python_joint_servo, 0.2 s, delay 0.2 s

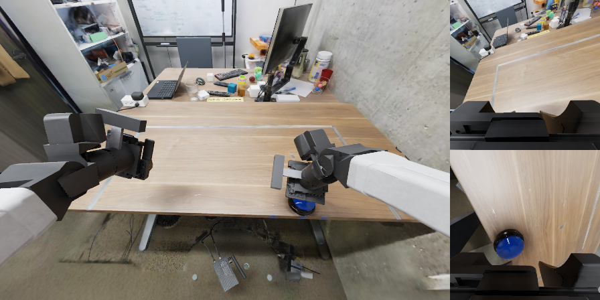R joints 13 95 67 -42 11 -66, 359 -244 84, 37 -12 -92, 90 -20 39, 60. L joints 4 74 59 -21 3 17, 371 282 178, 81 0 -59, -15 -97 -21, 55. Camera 98 28 532, 69 2 -73, 2 -100 -1
right.servo_j([0.221, 1.665, 1.173, -0.733, 0.192, -1.157])
right.gripper.move(0.060)
left.servo_j([0.074, 1.294, 1.030, -0.367, 0.058, 0.304])
left.gripper.move(0.055)

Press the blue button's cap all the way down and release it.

right.servo_j([0.216, 1.668, 1.188, -0.728, 0.170, -1.163])
left.gripper.move(0.056)
